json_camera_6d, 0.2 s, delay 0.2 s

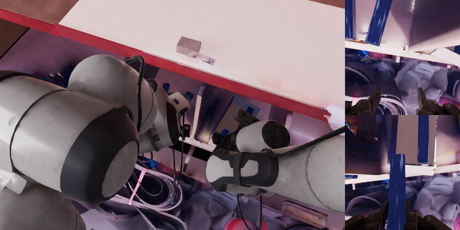R 176 116 947, -15 21 97, 84 54 2, 29. L 12 77 991, 25 41 88, 95 7 -30, 60. Camera 1047, 0 -51 -86
{"right": {"position": [0.176, 0.116, 0.947], "rotation": [0.514, -0.819, 0.256, 0.844, 0.535, 0.017], "gripper": 0.029}, "left": {"position": [0.012, 0.077, 0.991], "rotation": [0.187, -0.908, 0.374, 0.950, 0.071, -0.303], "gripper": 0.060}}

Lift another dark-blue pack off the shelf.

{"right": {"position": [0.199, 0.076, 0.970], "rotation": [0.494, -0.856, 0.151, 0.869, 0.480, -0.121], "gripper": 0.000}, "left": {"position": [-0.005, 0.033, 1.112], "rotation": [0.414, -0.907, 0.075, 0.893, 0.388, -0.230], "gripper": 0.060}}
